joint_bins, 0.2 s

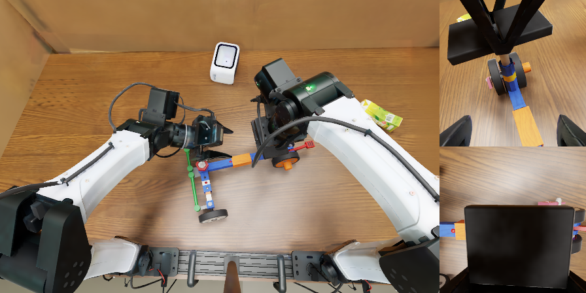R joints 29 93 84 -71 -1 15, 296 -88 197, 18 9 -98, 25 -97 -4, 62. L joints -15 89 53 -21 59 63, 284 20 184, 4 -90 -43, -99 4 -17, 60. Camera 42 6 748, 38 5 -92, 2 -100 -5

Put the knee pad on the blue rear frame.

128 128 123 133 128 128 150 128 128 128 128 128 128 151
